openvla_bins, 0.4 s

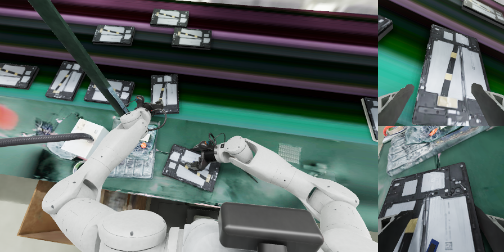R -1 145 886, -77 19 61, 33 -70 63, 82. L -181 -118 951, 11 -44 89, 94 -24 -24, 82. Camera 900, 0 -39 -92

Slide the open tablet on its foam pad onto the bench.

121 161 114 128 117 103 255 128 128 128 128 128 128 255
